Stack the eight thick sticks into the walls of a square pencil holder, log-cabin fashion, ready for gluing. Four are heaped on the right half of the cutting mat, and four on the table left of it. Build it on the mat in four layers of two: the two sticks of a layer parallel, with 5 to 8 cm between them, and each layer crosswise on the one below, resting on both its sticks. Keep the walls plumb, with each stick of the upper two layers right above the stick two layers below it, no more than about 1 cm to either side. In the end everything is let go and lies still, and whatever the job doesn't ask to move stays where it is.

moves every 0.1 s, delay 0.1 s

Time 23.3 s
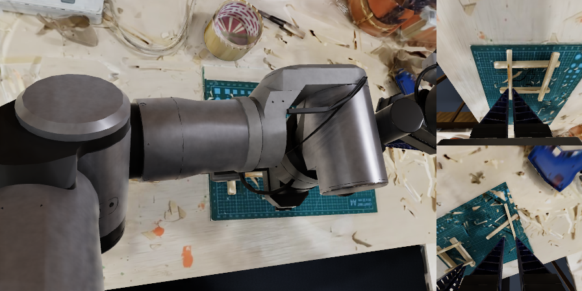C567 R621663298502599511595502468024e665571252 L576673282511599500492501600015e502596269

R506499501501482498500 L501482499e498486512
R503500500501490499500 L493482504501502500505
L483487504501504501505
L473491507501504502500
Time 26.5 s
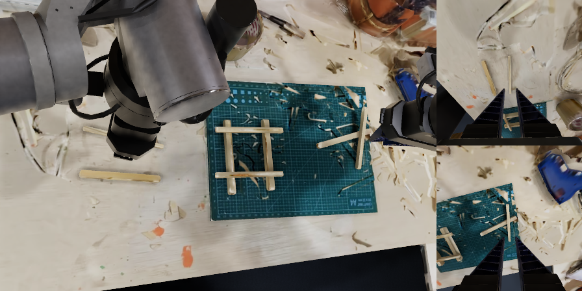C567 R623663298502599513599500486024e666570251 L522664294500600500516500599026e461583267

hold
R499512500499498500495 L500515499500500500495
R498523500499497500495 L501530499500500500495
R498518498 L501524496
R500515499 L500517498
R500518501 L501518501
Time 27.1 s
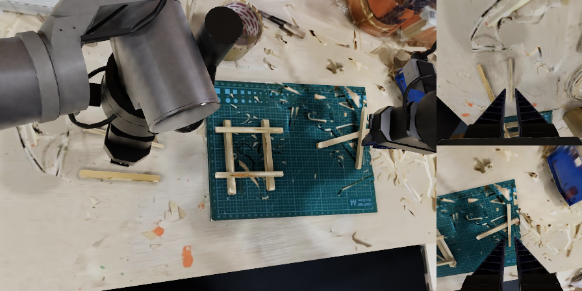C567 R623670298501599512599500489021e664574251 L522672294500600500516500599021e463586265

R500516498 L500517498
R500511499 L500511498
R500505501500500500479 L501505500500501499479
R499502500499500500479 L501502500500501499479
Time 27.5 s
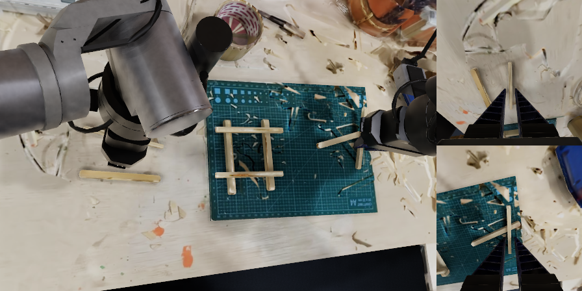C567 R623675298501599512599500489014e663576251 L521677294500600500516500599015e464588265

R499500500500500500492 L501501500500500500492
R499500500500500500495 L500500500
R499494500500500500495 L500494500
R500488500500500500495 L500489500
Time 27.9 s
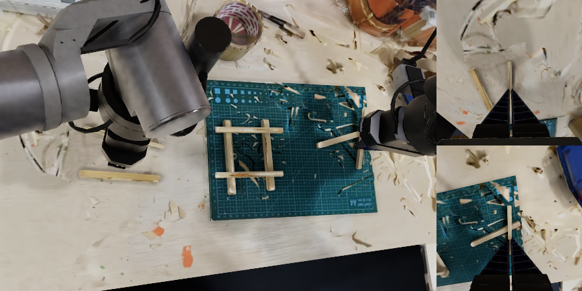C567 R623675298502599512599500489005e663576251 L522677293500600499517500599006e464588265

R499479502 L501480501
R499474502 L501474501
R498483502 L502483502
R499494502 L501494501e499503498
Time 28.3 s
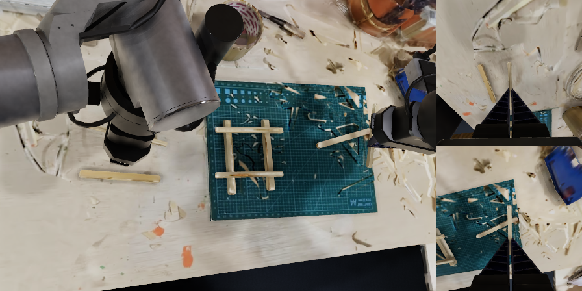C567 R623668298502599512599499488005e664573251 L522670294500600499517501599006e462585265

Le500505497
L502500499
L502500500
L502500500
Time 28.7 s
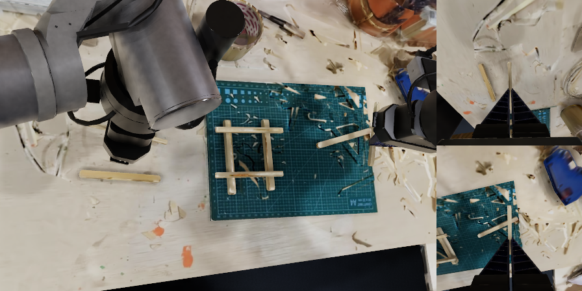C567 R623667298502599512599500489005e665572252 L521669294500600500517500599006e462586265

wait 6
R491497498499498500495
R482494496498497501495
R470494494498496501495
R466495492498496500495
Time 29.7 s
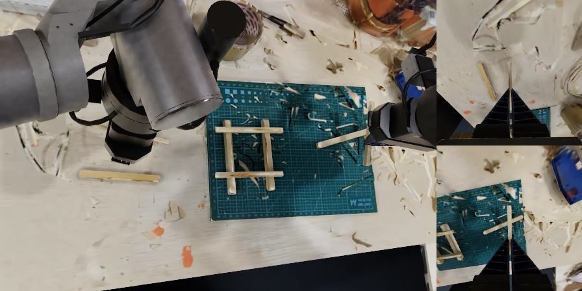C567 R618665297501599510600500491005e663573253 L522669294500600500517500599006e462586265

R475497495499497500495
R476498495499498500495
R470499493498497500495
R470499494499497501495
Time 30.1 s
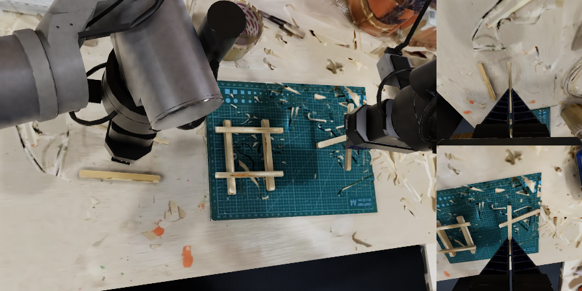C567 R607664294501600508600500495005e658577258 L522669294500600500517500599006e462586265

R473499495499498500495
R469500493498497500495
R472500494499497500495e481515509
R474501495499497500495e481514509
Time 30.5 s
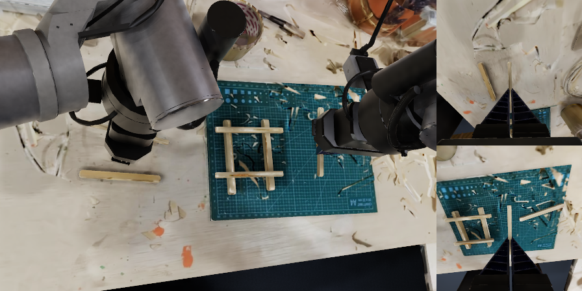C567 R594663292500600505600500499005e650581263 L522669294500600500517500599006e462586265

R468501493498497500495
R478500496
R484505497499498500495
R484510496498497500495
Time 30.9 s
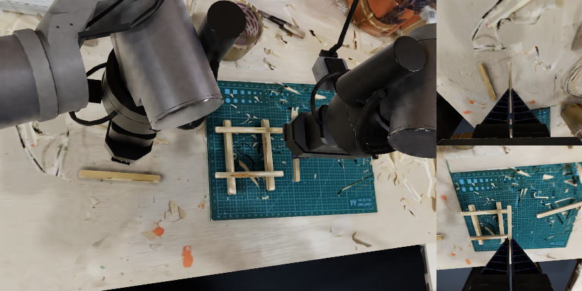C567 R584664289500600503600500502005e643586267 L522669294500600500517500599006e462586265

R484511496498496500495
R490509499498497500495
R496510499 L500495500500508500496
R499513499e498500501 L500489500500515500496
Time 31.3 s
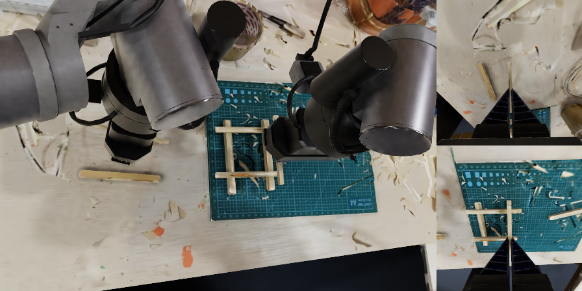C567 R579667288499600500600501507005e638588268 L522669294500600500519500598006e462585265

R500511499e499499501 L499488500500517500496
R501506500 L499490500500518500496
R500502500500500500514 L499493500501518501496
R500501500500500500514 L499495500501517501496
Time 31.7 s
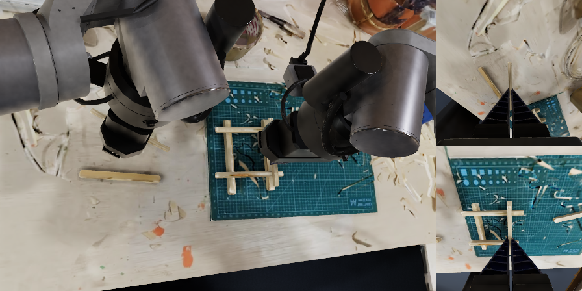C567 R579671288499600500600501507006e637588269 L522665294501600500543500590006e462582267

R500491499500500500511 L507498498500518500496
R500482499 L514499498500518500496
R507484504501508500508 L526500496500517500496
R515490506501516500507 L532500496500517501496
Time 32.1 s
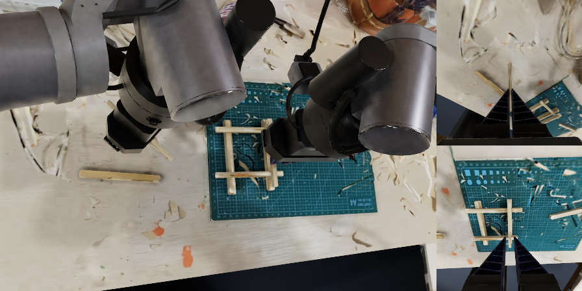C567 R579667288500600500600500505020e639587269 L527664293501600500565500576006e466582270

R524494507500519500500 L535500496500517501496
R528495509500518500500 L534500497500516500496e532508508
R521497507500512500500 L522500498500511500496e521507504
R522498506500512500500 L523500498500510500496
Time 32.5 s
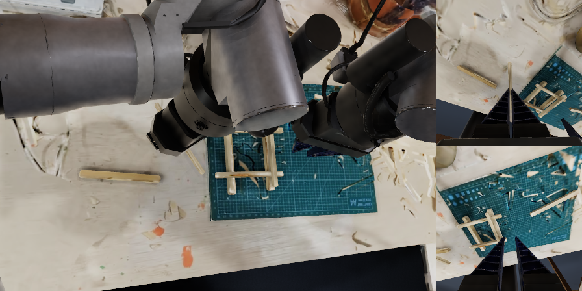C567 R589664292500600501598500480024e646584266 L540664292500600500581500558006e478584274

R529499508499516501500 L529500498501514501496
R524499508500513500500 L525499497500511500496
R524501508500514500500 L522500498500511501496
R529501509500517500500 L527501497501515501496
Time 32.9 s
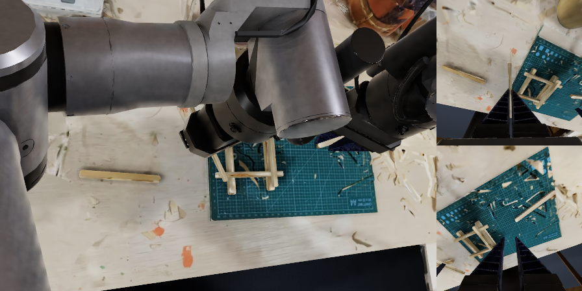C567 R598663295499600500593501462024e652582262 L551664291500600500590500544006e488584276

R531502509500520499500 L528504496500518500496
R523501508500520500500 L520509499500517500496
R519501506499520500500 L513510500500517501496
R517501505499520500500 L509509499501518500496
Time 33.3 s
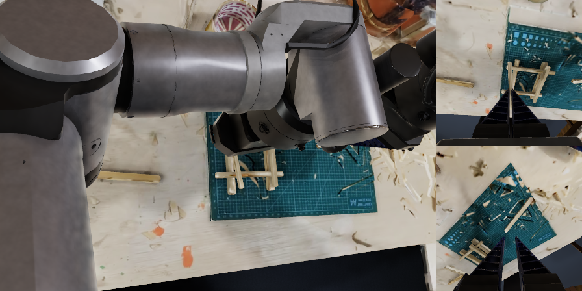C567 R608663299500600500579500438024e656580258 L561666290500600500598500519006e498584277

R513501503500520500500 L503511500501509500496
R511501503500520500500 L500513500
R509501502500520500500 L499510500
R508501502500520500500 L499506500
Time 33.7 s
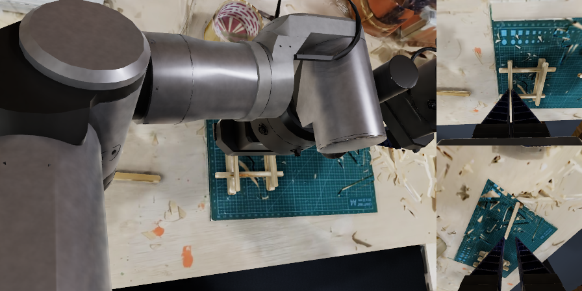C567 R613663301500600500557500418024e658579256 L563670290500600501600500507006e501585277

R506501501500519500500 L500502500500500500515
R505501501500520500500 L500500499500500500515
R503501501500511500500e500506494 L500491500500500500511
Re499505497 L500482500
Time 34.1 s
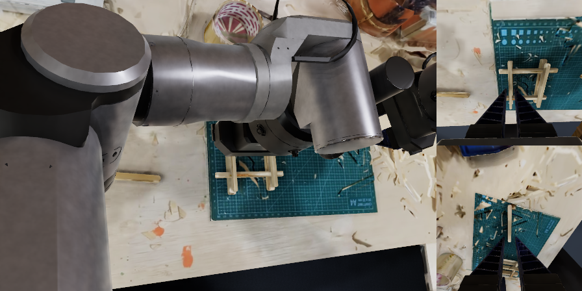C567 R615664301499600500533500405024e659580254 L563670289500600501600500507019e501585277

L496483500500492500507
L491489498500485500507
L484493496500483500500
L481494496500483499500
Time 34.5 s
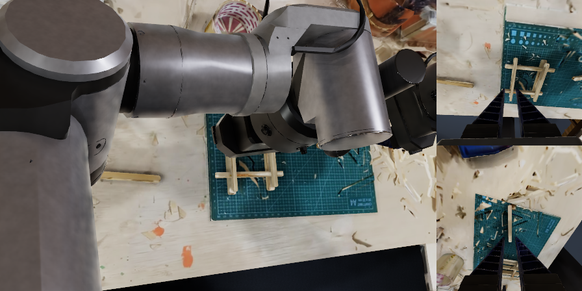C567 R615664301499600500532500405024e659581253 L560665289500600501598500522026e497584277

L479495495499482499500
L478496494499482500500
L477498494500483500500
L477500494500483500500
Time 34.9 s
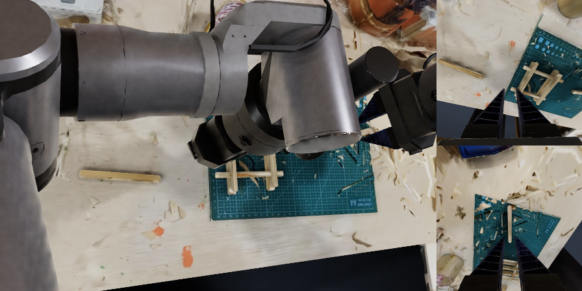C567 R615664301499600500532500405024e659581253 L551663287500600500588500547026e487585276

L477500493500482500500
L478499493500482499500
L478500494499483499500
L477500494499483500500
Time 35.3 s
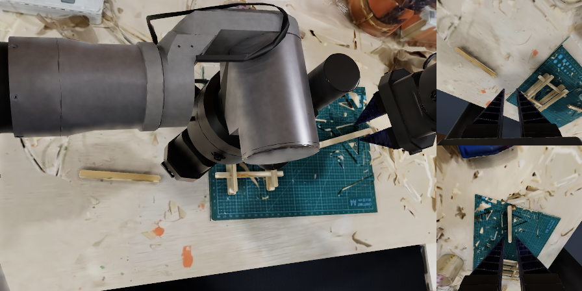C567 R615664301499600500532500405024e659581253 L542663285501600500572499569026e477587272

L477500494500482500500
L478500494500482500500
L478501494500483500500e477497490
L479500494500484500500e478496490
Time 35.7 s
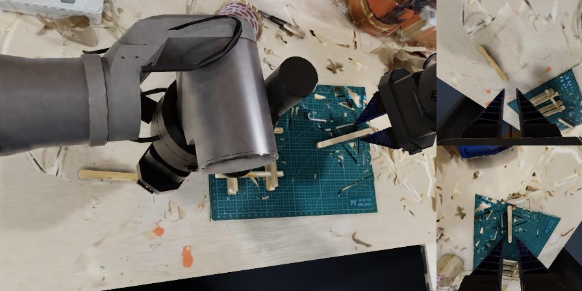C567 R615664301499600500532500405024e659581253 L533664282501600500551500586026e468587268

L486500495500490500500
L490500497500491499500
L490500498500489499500
L489500497500490500500
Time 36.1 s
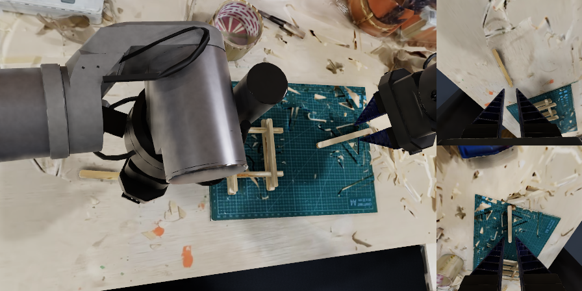C567 R615664301499600500532500405024e659581253 L527664281501600500536500593026e462587264

L493500497500494500500
L494500498500493500500
L494500499500491499500
L494499499500491499500
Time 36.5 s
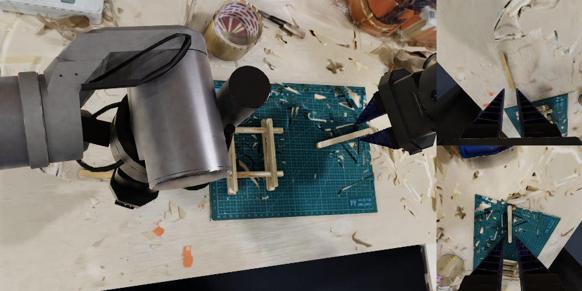C567 R615664301499600500532500405024e659581253 L524664280501600500524500597026e459587262

L495499499500491500500
L496500498500487500500
L494500498500483500500
L496500499500490500500
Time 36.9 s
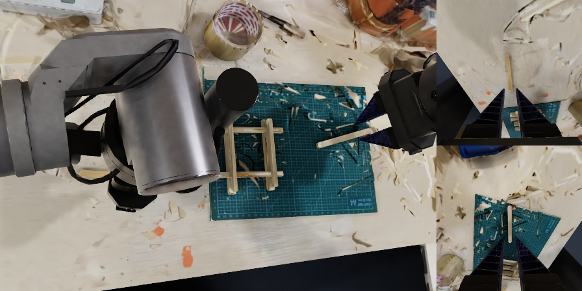C567 R615664301499600500532500405024e659581253 L522664279502600500507500600026e457587259

hold
hold
hold
R501513499 L499513500499500501500
R501526499 L498528499499500502500
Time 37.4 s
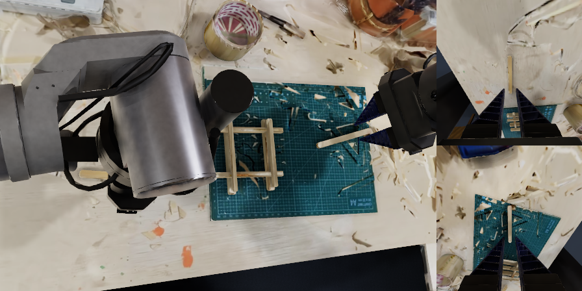C567 R615664302499600500532500405024e659581253 L521665279501600500502500600026e456588258

R500529496 L498530497
R500524498 L499525497
R500516499 L500516499
R500510499 L500511498
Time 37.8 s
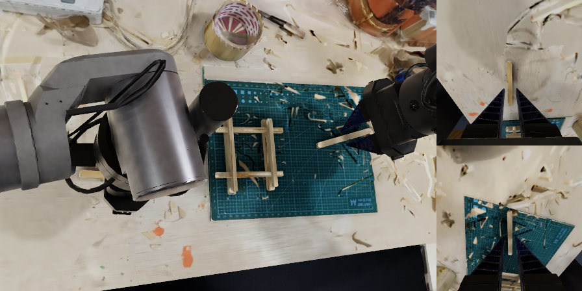C567 R616674301499600500532500405024e657585252 L521675279500600500501500600026e458592257

R500505499500500500475 L500505500500501500475
R500502499500500500475 L500503499500501500475
R500498498500500500488 L500501499500500500488
R500498499500500500492 L500500499500500500491
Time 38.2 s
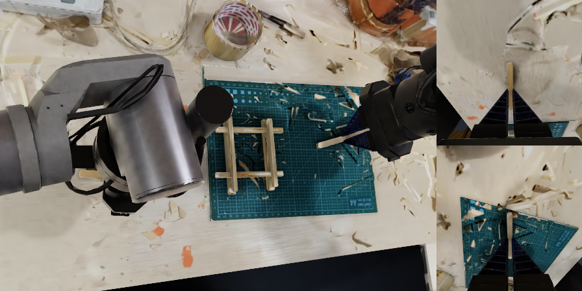C567 R616676301499600500531500405009e656586252 L521677279500600500502500600010e459592256

R500492500500500500492 L500495499500500500491
R500487500500500500492 L500489499500500500492
R499479501 L500480501
R498474501 L500474501
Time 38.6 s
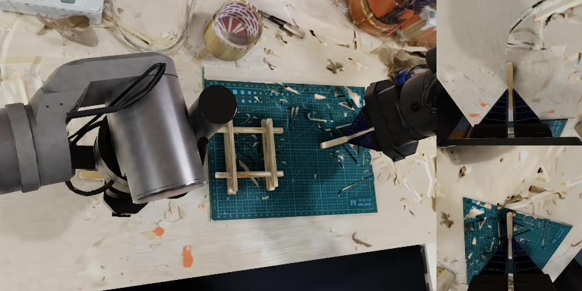C567 R616672301500600500531500405009e658585252 L521674279500600499502501600010e458592257

R499483502 L500483502
R499494502 L500495501e500502498
Le501504497
hold
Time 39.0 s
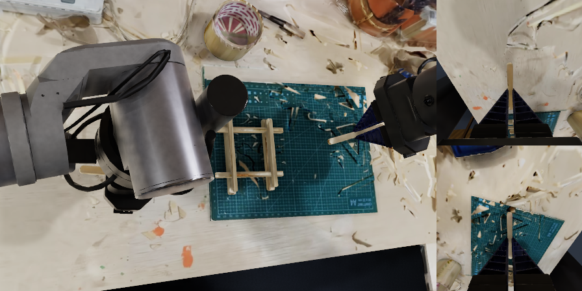C567 R616667301499600500531500405009e659582252 L521668279499600500502500600010e457590258

hold
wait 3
R490494500500502499491
R481488500500504499492
R470488500500503500492
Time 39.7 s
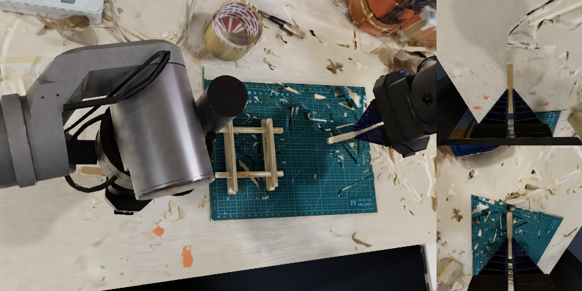C567 R614665301500600500528500404009e658583254 L521668279500600500502500600010e457590257

R467491500500504500492
R474494500
R474496500501502500492
R469497500500503499492
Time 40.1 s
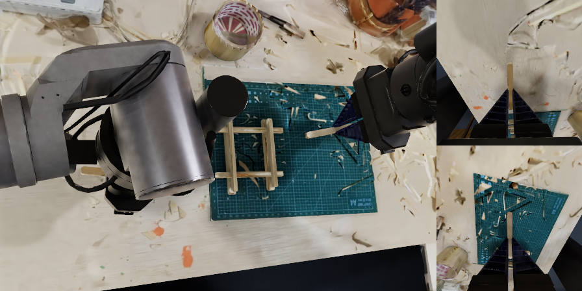C567 R602662301500600500523500403009e653585258 L521668279500600500502500600010e457590257

R469497499500502500492
R472499501501503499492
R468500500500503499492
R470500500500502500492
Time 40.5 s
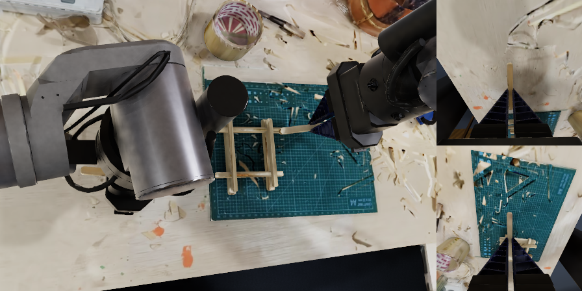C567 R590661300501600500519500402009e645588263 L521668279500600500502500600010e457590257

R472500501500503499492e482499515
R468501500500504499492e478498517 Le500496504
R477500500 Le500496504
R484505500500503499492
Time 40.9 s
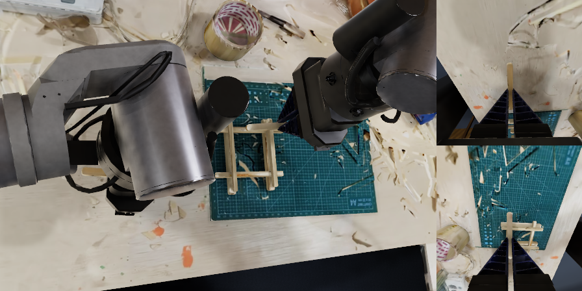C567 R577661300501600499514499401009e636589269 L521668279500600500502500600010e457590258

R482510501500505499492
R482511499500504500492
R490509500501505499492e492498505
R495511500500503499492e496497504
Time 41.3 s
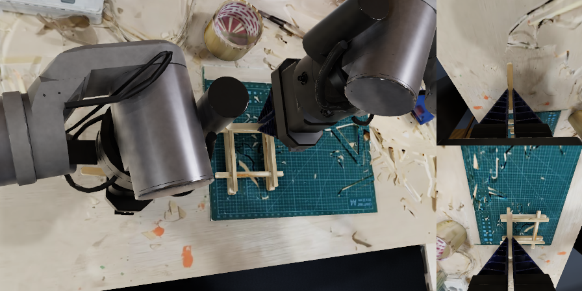C567 R571664300502600500508499400009e631591270 L521668279500600500502500600010e457589258

R499512500
R501510500
R500507499
R500503499501500500514
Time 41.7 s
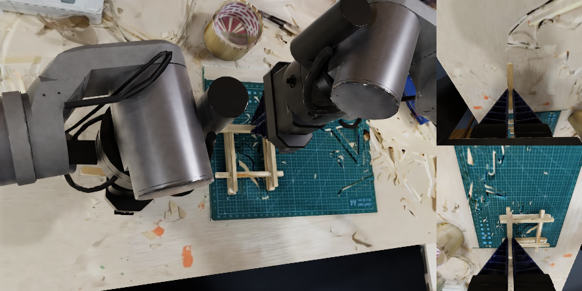C567 R570668300503600499507499400009e629591271 L521668279500600500502500600010e457589258

R500501499500500500514
R500491500500500500511 L510493501
R500483500 L520486501500499500492
R506478502501500500540 L532485502500499499492
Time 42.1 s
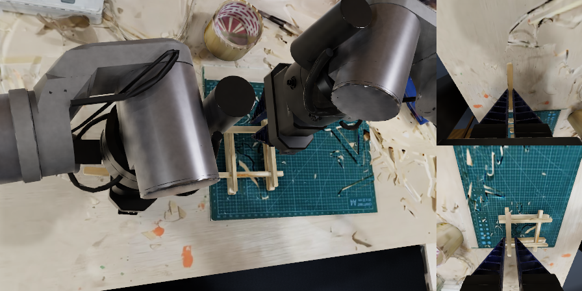C567 R570666299503600499507499400021e630590271 L523667279499600500501500600010e459590260

R514479502500500500540e517482505 L535489502
R514483502500500500540e516482504 L528492502500499499492
R518486503501500500540 L527495501
R524488501500500500536 L532497501500498500492e529497516
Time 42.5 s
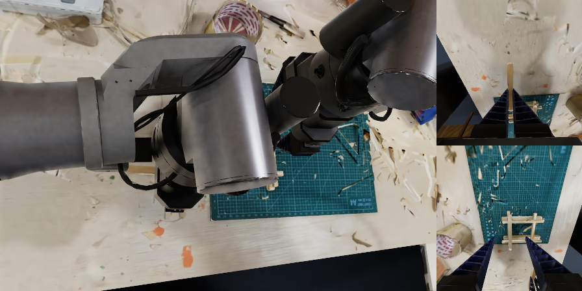C567 R575658300503600499507499400074e635584272 L536662280501600499500501600010e470591265

R526489502500500500520 L533497501e530495517
R525492501500500500507 L531498503
R527494501 L535500502500499500492
R525495501e521486492 L532501501
